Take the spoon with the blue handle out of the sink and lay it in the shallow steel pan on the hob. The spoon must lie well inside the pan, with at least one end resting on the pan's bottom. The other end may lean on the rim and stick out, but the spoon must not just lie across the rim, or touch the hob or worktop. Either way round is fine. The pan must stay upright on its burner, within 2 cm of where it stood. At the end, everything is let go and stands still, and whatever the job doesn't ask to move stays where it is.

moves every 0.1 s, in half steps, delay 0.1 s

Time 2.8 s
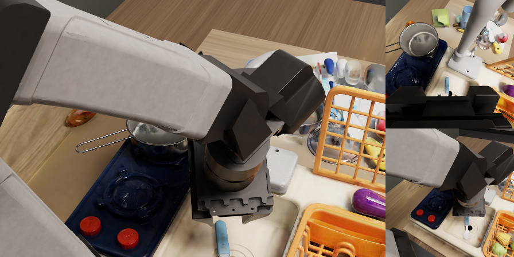C542 R511633364499584554600497506036

R478528486494496509500
R478528484494496509500
R478528484494496509500
R480524487494498509500
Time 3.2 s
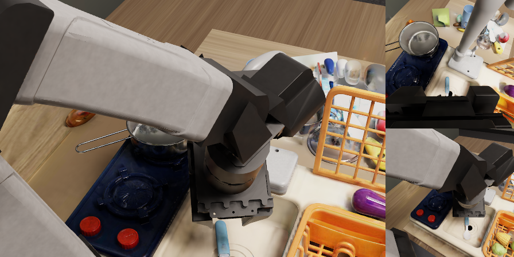C542 R510635363498585553600498507036

R487514492497498506500
R494504497
hold
hold
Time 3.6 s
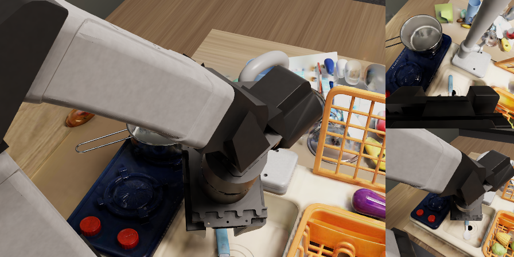C542 R509636362495585552600501508036

hold
R503518509
R505532519
R505532521
R508530524
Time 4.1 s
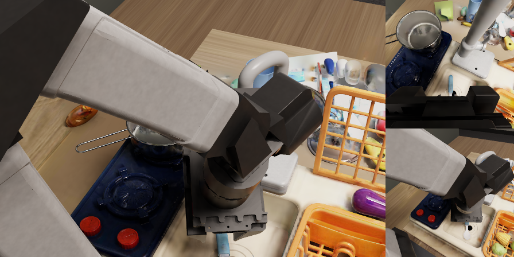C542 R508641362493586551600503509036

R512522524503502494500
R513524522503504494500
R509522520
R510516516
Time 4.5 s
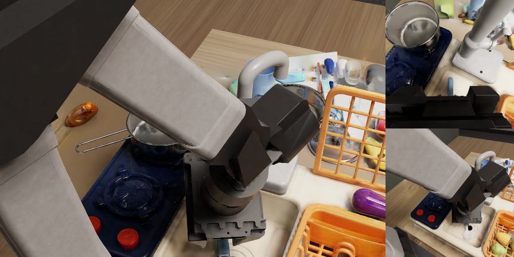C542 R509644364493585551600503509036

R510514514
R509514507
R505516505
R502514502
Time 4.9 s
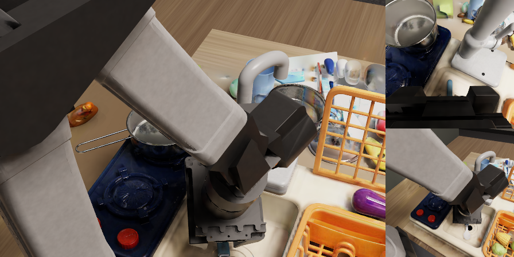C542 R509647365494585552600502509036

R502512502
R504506503
R504506503
R504506503
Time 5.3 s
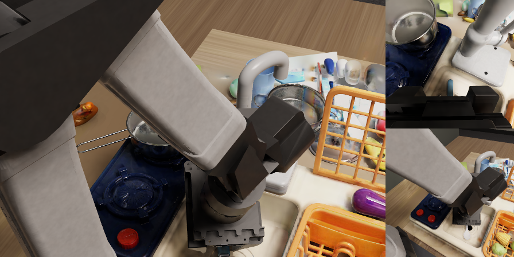C542 R509648365494585552600502508036

R504504503
R504504503
R504506503
R504504503
R504504503
R504502503498502498464
R504500503498502498464
R502500502498502498478
R500502500498502498488
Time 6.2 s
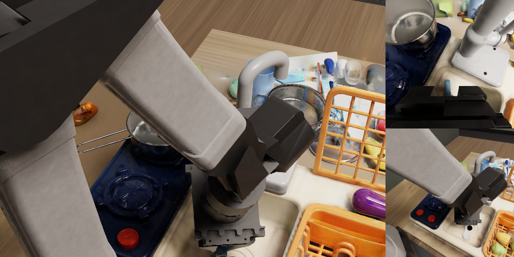C542 R509648365495585553600501508013

R500470500498502498488
R498438500498502500488
R491400503502502498490
R491370509508502499490
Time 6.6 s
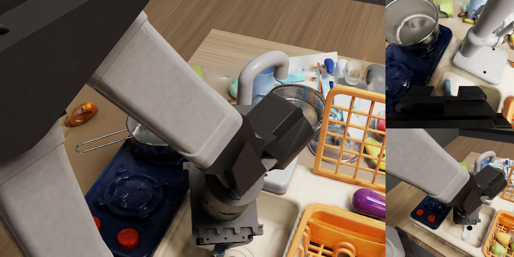C542 R508643365495585553600501508013

R476362523514504500490
R457370530517504509490
R441402543516504513490
R441426553514506514490
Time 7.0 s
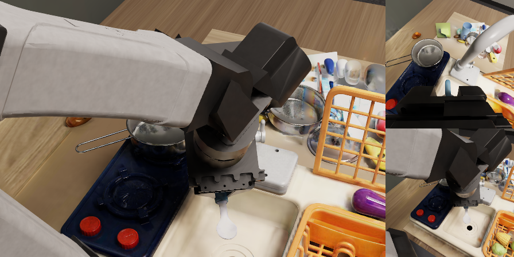C542 R508625370499579562600495508013

R447442556514506512490
R457446566515510508490
R471442578520512503490
R482440590525514498490
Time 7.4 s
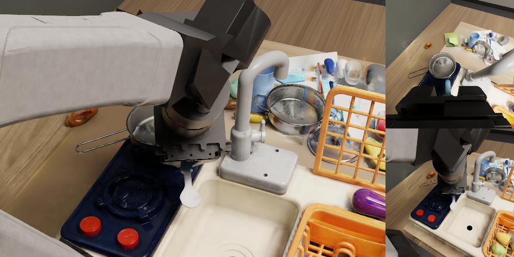C542 R496619378491575565599503511013

R490440600529516496490
R492446602527518496490
R493450598527516496490
R502452579523516496490
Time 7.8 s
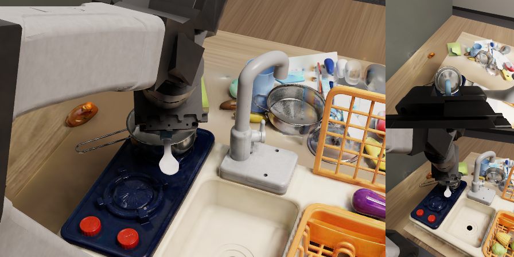C542 R491616390491570571599503510013

R507454572523516496490
R507458568521514495490
R502462565519512495490
R500462561519510495490
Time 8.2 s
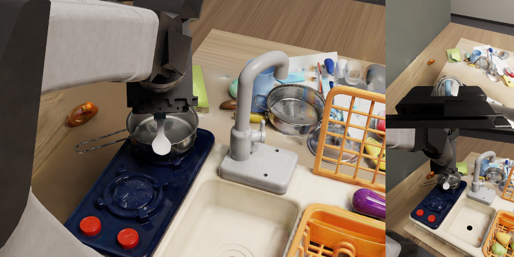C542 R489615396493566575600503507013

R503460555519510495490
R506462550517510497490
R507464548515510496490
R503466545515508496490
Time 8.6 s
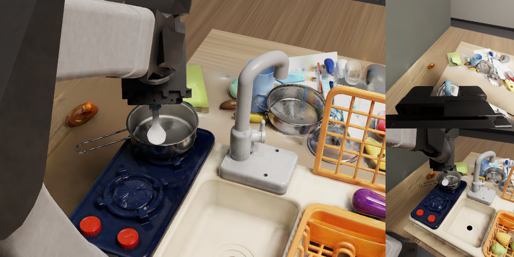C542 R488615400494563578600502506013

R503464545515508496490
R504464541515508496490
R505466535512508498490
R507466532511506498490
